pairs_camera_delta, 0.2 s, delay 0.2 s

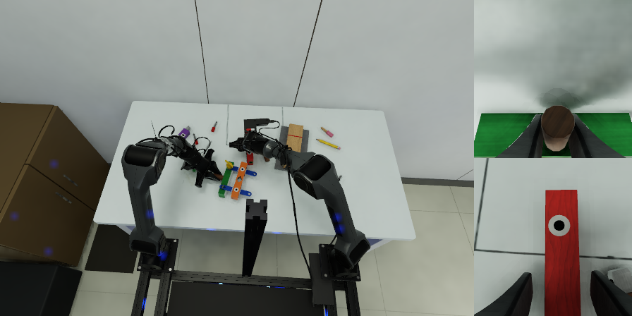R 51 -56 1141, -1 0 100, 100 -6 1, 47. L -80 74 1098, 62 53 58, 26 -84 48, 20. Camera 1016, -1 -49 -87

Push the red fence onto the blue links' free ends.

R: position x=-1 y=+0 z=+4 rotation rx=+0.0 ry=+0.0 rz=+0.0 grip=+1 | L: position x=+2 y=+0 z=-1 rotation rx=+0.0 ry=+0.2 rz=+0.2 grip=-20
